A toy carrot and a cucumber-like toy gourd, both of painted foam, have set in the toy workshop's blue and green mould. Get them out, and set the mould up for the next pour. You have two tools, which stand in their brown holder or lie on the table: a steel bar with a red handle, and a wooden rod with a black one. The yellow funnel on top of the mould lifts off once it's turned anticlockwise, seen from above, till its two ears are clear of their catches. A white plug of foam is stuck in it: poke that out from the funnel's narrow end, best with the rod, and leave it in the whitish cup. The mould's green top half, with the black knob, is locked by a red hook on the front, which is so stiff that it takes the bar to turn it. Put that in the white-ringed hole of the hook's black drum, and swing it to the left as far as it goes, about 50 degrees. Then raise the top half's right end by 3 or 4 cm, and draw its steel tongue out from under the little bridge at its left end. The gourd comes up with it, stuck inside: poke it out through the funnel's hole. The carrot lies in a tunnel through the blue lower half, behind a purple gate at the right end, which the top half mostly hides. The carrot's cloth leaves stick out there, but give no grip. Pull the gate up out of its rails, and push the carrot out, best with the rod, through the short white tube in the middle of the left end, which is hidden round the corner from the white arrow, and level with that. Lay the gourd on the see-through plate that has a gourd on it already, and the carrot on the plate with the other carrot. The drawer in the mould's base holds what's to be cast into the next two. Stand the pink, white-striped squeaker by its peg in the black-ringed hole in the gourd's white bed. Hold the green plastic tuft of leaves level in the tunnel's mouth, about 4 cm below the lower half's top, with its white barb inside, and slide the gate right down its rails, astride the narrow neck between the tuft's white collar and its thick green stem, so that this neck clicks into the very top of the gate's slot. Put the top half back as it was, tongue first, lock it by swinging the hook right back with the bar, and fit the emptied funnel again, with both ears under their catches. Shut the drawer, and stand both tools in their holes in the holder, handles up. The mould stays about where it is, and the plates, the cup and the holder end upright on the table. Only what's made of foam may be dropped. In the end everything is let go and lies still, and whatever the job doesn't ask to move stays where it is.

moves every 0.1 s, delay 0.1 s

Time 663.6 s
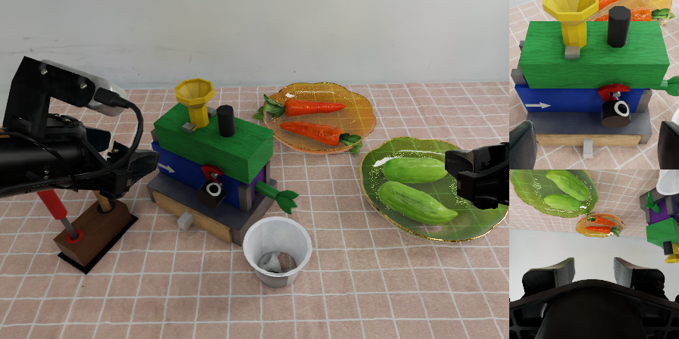C545 R555568318486552584401499484051 L462573329542558570586499449068

L500488498
L500488498
L500488499
L500488498
L500488498
L500489498
L500488498
L500488499
L500488499
L500488498
L500488499
L500488499
L500488499
L500488499
L500488499
L500489499
L500491500
L499494500
L499496500
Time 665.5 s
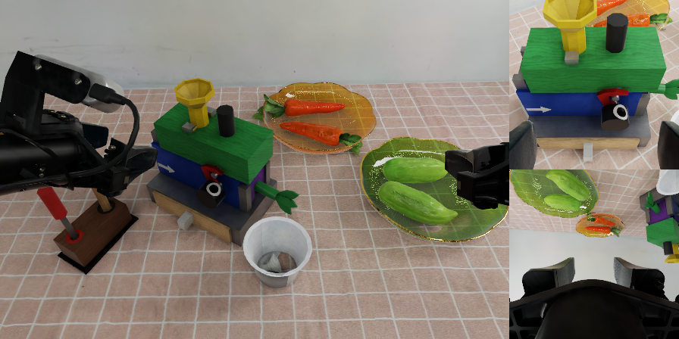C545 R555568318486552584401499484051 L462571329542556571586500449068

L499496500
L500497500
L500497500
L500497501
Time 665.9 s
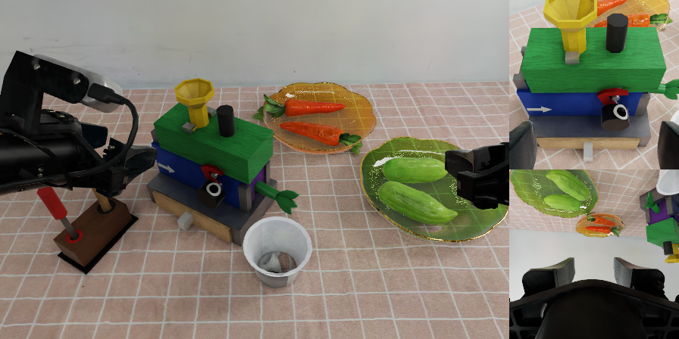C545 R555568318486552584401499484051 L462571329542556571586500449068

L500497501
L500497501
L500498501
L500498500
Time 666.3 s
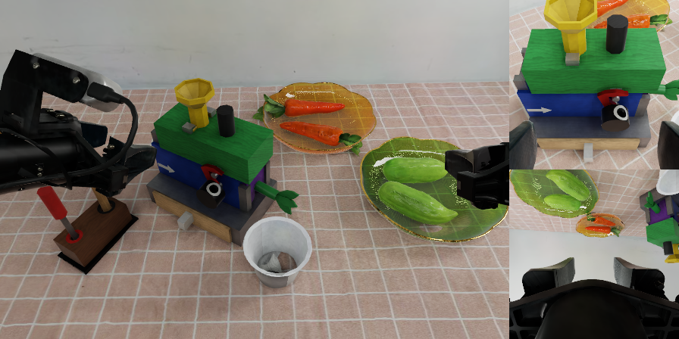C545 R555568318486552584401499484051 L462571329542556571586500449068

hold
hold
hold
hold
